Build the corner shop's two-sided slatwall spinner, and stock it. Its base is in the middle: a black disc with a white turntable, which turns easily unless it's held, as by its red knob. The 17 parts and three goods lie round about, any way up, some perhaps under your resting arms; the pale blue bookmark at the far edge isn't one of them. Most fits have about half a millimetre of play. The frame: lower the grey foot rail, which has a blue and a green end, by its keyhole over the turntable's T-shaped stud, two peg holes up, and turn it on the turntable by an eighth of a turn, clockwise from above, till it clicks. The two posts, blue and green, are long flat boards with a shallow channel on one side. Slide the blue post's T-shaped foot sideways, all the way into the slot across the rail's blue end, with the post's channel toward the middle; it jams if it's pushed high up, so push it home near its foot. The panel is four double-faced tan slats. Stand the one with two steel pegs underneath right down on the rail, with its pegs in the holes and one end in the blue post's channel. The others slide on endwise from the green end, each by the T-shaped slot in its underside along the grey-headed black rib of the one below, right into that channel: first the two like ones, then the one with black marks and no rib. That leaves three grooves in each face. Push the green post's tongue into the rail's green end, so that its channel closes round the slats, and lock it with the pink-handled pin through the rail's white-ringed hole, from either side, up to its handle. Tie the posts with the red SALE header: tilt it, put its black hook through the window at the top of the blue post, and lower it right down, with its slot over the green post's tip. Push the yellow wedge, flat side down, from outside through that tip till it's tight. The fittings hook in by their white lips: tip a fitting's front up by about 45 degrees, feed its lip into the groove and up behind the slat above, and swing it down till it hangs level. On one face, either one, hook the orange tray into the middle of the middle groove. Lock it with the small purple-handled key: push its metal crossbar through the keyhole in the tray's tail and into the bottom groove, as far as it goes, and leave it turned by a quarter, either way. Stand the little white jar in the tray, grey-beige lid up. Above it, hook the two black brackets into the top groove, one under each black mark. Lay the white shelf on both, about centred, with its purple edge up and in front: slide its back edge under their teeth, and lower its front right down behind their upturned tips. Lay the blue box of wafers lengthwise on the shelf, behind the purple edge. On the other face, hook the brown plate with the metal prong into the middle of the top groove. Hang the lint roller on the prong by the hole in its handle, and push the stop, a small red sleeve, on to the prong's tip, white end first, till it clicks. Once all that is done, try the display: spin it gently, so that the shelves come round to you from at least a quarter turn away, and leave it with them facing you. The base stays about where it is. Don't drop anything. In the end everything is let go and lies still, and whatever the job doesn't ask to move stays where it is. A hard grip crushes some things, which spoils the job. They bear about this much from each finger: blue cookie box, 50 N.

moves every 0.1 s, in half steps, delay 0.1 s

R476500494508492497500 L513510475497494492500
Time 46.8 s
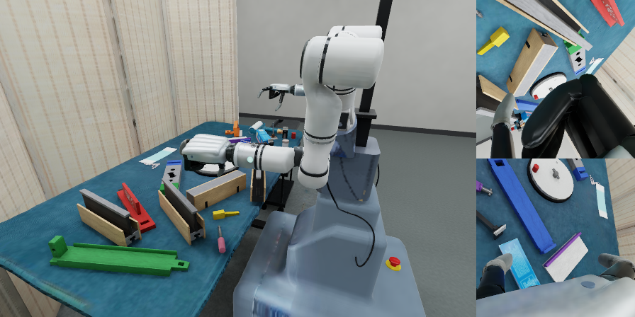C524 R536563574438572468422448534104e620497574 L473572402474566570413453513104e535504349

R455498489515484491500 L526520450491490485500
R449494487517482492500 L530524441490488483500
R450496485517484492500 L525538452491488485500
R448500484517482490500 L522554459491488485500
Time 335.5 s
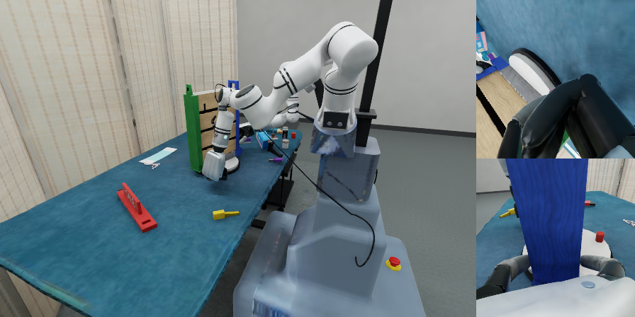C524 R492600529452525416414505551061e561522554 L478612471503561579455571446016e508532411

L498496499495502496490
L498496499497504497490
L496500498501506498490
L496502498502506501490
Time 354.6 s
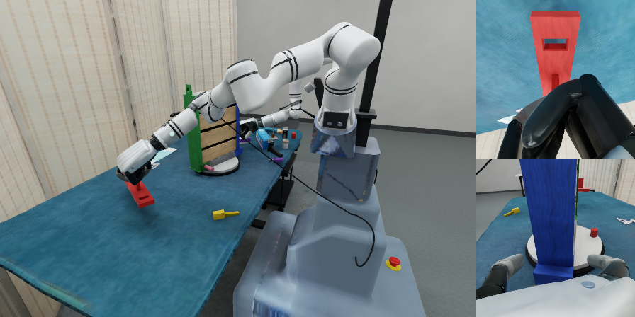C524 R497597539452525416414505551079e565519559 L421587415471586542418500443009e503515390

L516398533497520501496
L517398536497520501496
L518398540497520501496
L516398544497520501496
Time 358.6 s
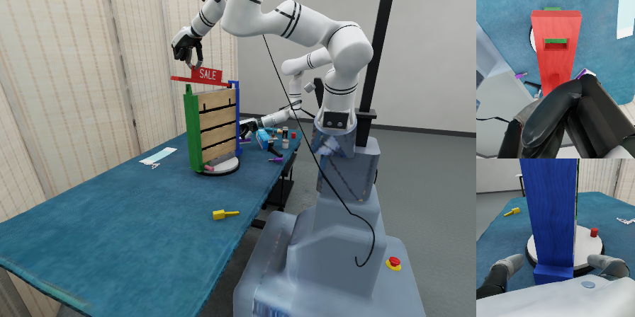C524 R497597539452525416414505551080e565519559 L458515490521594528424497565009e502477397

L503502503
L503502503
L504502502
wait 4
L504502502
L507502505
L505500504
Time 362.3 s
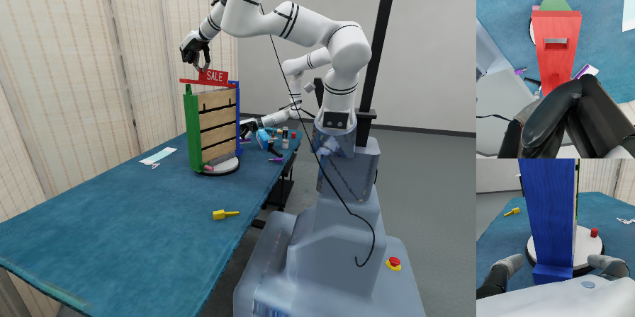C524 R497597539452525416414505551080e565519559 L464518495522593528425498566009e502477401

L497496501
hold
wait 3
L496500494501500498495
L493502491503502499495
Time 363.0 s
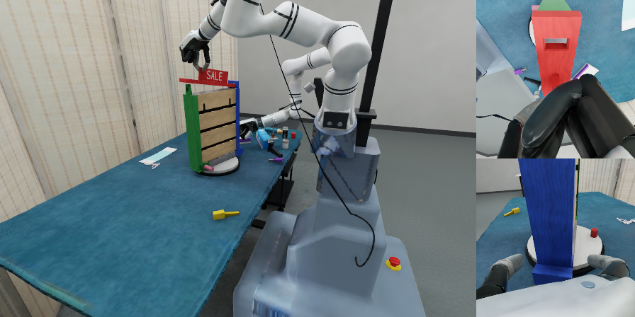C524 R497597539452525416414505551080e565519559 L464517495522593529425498566009e502477401

L492502492
L495502496501502498495
L495504496
L495506496
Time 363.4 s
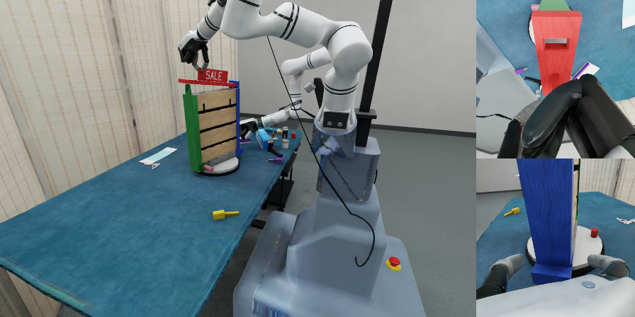C524 R497597539452525416414505551080e565519559 L463518495523593530426497567009e502478399

L501504498500498500495
L502504496
L502506496501498498495
L502506496
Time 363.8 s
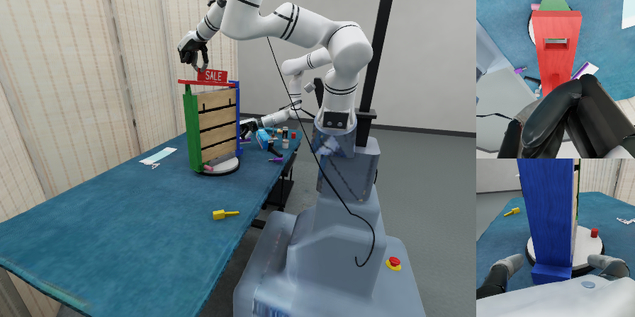C524 R497597539452525416414505551080e565519559 L463518494523592531425497566009e502478399

L503504499
L502504501
L501504503
L501506503501502498495
L500512500503502497495
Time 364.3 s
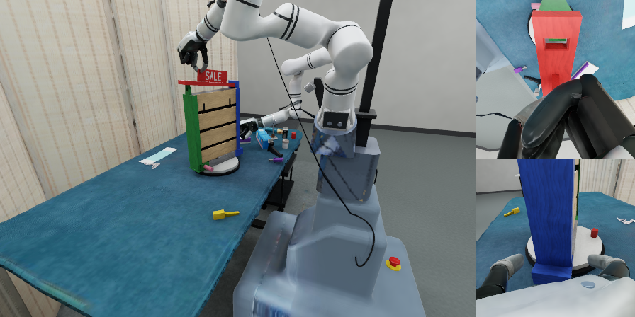C524 R497597539452525416414505551080e565519559 L462518494524592531425497566009e501479398

L498520495505498493495
L498522495506498492495
L500520496507500494495
L502514496
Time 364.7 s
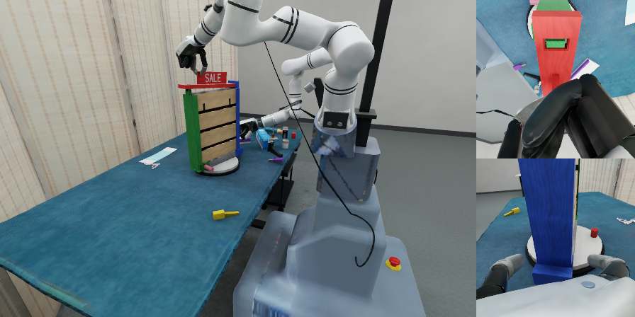C524 R497597539452525416414505551080e565519559 L462521494527590535425497566009e501482396

L501512498503500497495
L501516498504500495495
L499518497505500493495
L501518498504500495495
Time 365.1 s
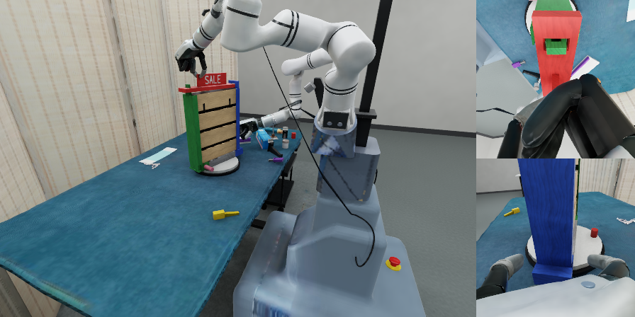C524 R497597539452525416414505551080e565519559 L461523493530587538425497566009e501485394

L501512498
L501506498
L503504499
L503504499
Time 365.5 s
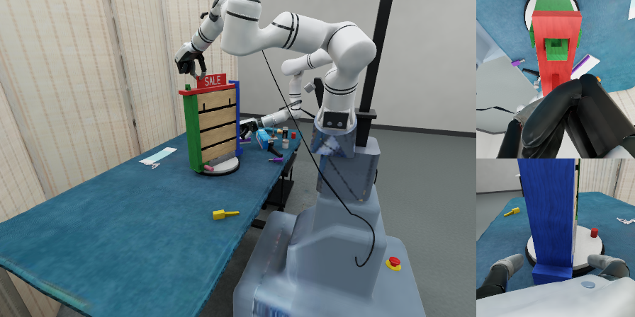C524 R497597539452525416414505551080e565519559 L461525493531586540425497566009e501486393

L503504499
L503504499
L501504498
L501504498
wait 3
L500500500500500500524
L499500502500500500524
L499500502500500500513
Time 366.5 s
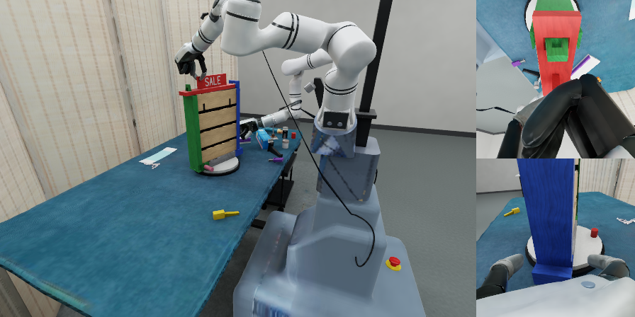C524 R497597539452525416414505551080e565519559 L462525493531586540425497566016e501486392

L499498502502500501505
L499496502
hold
hold
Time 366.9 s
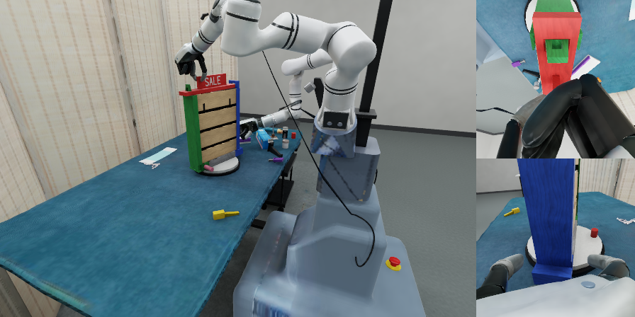C524 R497597539452525416414505551080e565519559 L461525493531586540425497566022e501486392

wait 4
L492474488
L482450477
L464454463497492501500
L459474454495486502500
L457500449492482503500
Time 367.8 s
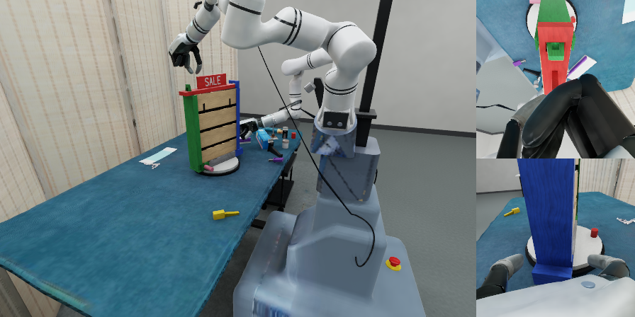C524 R497597539452525416414505551080e565519559 L457518488529587540423497564022e502483390

L453518447491478505500
L452530444489476504500
L472518464492486503500
L473512462494488504500
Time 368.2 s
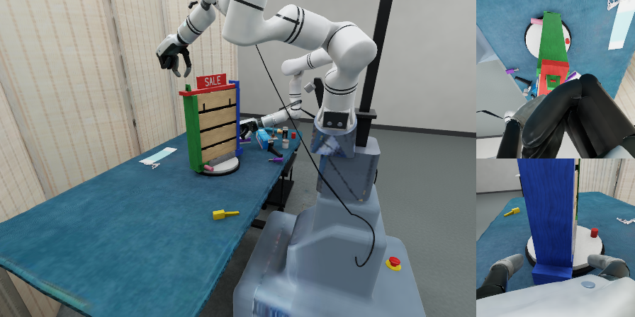C524 R497597539452525416414505551080e565519559 L448521478522589539415498552022e503482388

L464514452492484508500
L455520437490478509500
L474514460493486506500
L474510458493488506500
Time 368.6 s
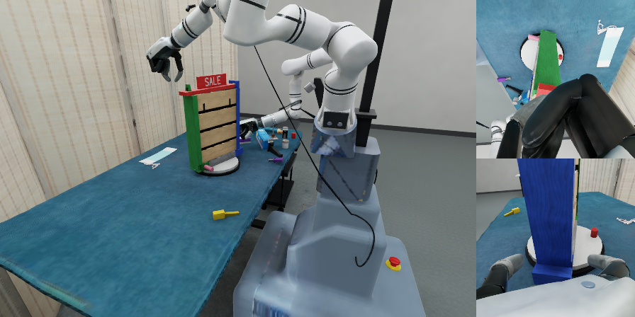C524 R497597539452525416414505551081e565519559 L441524469513592537409496542022e504482386

L468510449492484508500
L459514434492480509500
L476510459495488507500
L477506457494488508500
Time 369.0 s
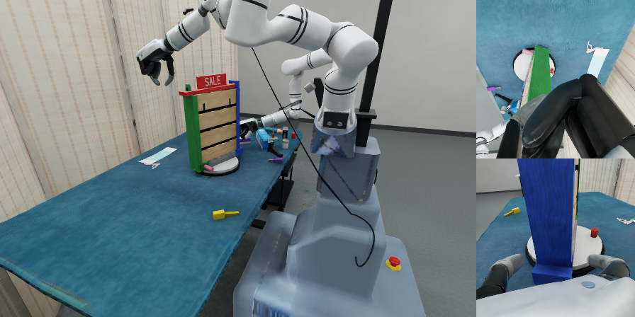C524 R497597539452525416414505551081e565519559 L435526460505594535406493532022e504482384

L471504446493486512500
L463510430490482513500
L478506456494490508500
L482506455493492510500
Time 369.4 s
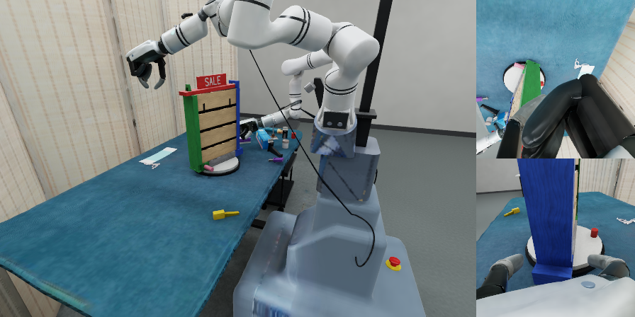C524 R497597539452525416414505551081e565519559 L429527450494595531404487524022e505483381

L479504443494490515500
L474506428490486518500
L483504453493492510500e509496484
L494512454491498511505e516500474
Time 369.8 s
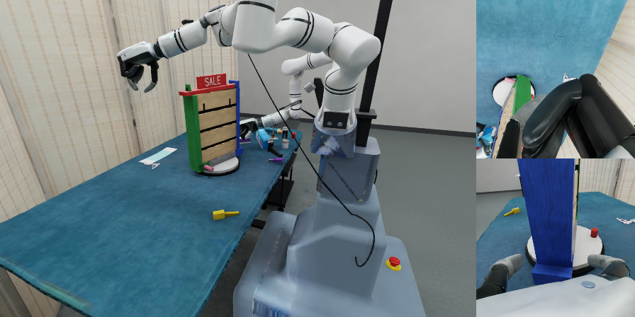C524 R497597539452525416414505551081e565519559 L425528439483595527404478517022e507486376

L497514440488500519505
L498522425485500520500
L515534441483506514505
L531550454483512508505
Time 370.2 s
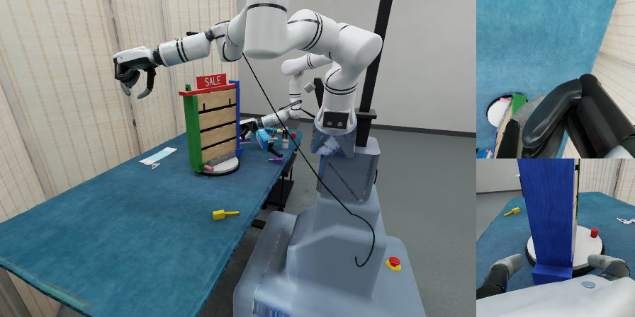C524 R497597539452525416414505551081e565519559 L424530427471594519407468520024e512488369

L537556464484514506500
L524534475489508504500
L526536485489508500505
L534546482485512500505
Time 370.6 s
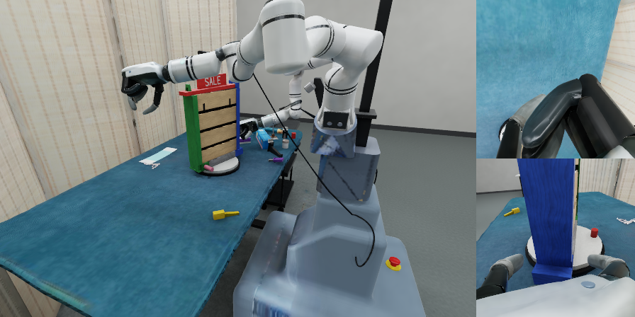C524 R497597539452525416414505551081e565519559 L430539421468594512411466530025e518493361

L542562474483514499500
L526538485489510500500
L527538488489510500505e516504487
L533548484485512500505
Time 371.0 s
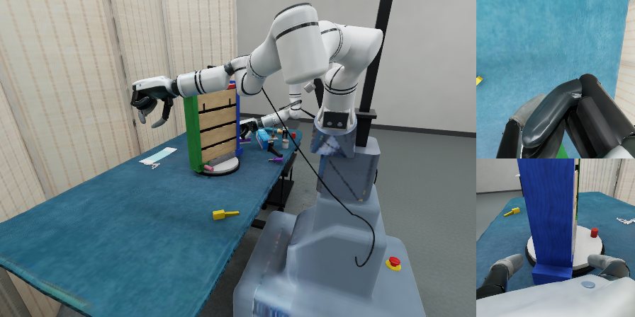C524 R497597539452525416414505551081e565519559 L436548417469595505414469540026e523497356

L541564476479514498500
L525538487487510499500
L526540490490510498505
L533548484485514500505
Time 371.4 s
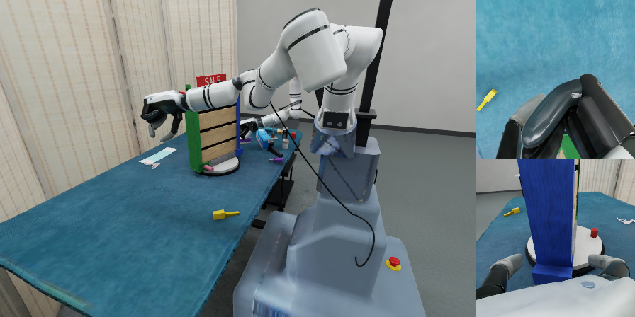C524 R497597539452525416414505551081e565519559 L442557414469595498417474550028e528499353

L542564479481514498500
L525540487487508499500
L526540490490510498500
L532550487485518500500
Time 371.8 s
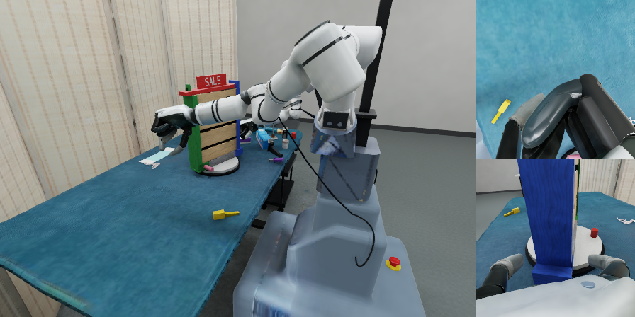C524 R497597539452525416414505551081e565519559 L448566411469595491422480559029e533504350

L542566483483518499500
L524538489489510500500
L527538494492512499500e519510495
L534548493488520502500
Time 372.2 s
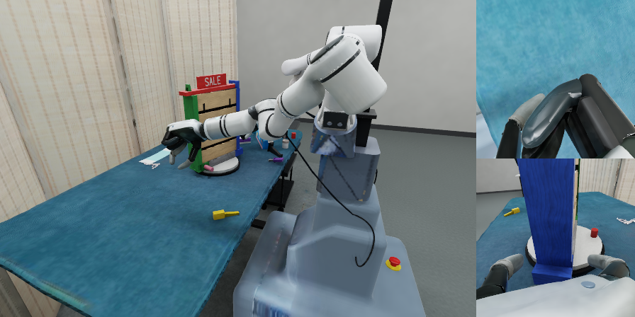C524 R497597539452525416414505551081e565519559 L454576408467593486429486569029e540508348

L542564488486522498500
L543562492488522497500
L543558497490524498500
L543558497490526498500
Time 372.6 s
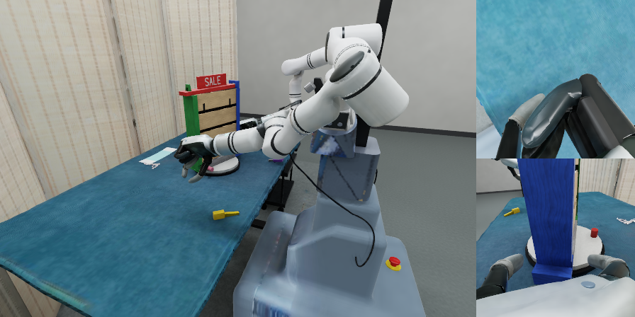C524 R497597539452525416414505551081e565519559 L463587408466593485440491580029e547513347

L545556497490526498500
L547552503493526497500
L543544506497524497500
L527528503497516497500
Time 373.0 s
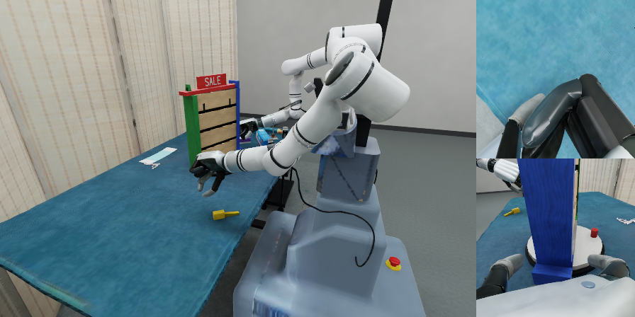C524 R497597539452525416414505551081e565519559 L473599408468594488455496589029e545512347

L523520501500512496500
L524518504502512494500
L525520502500512496500
L518514503501510498500
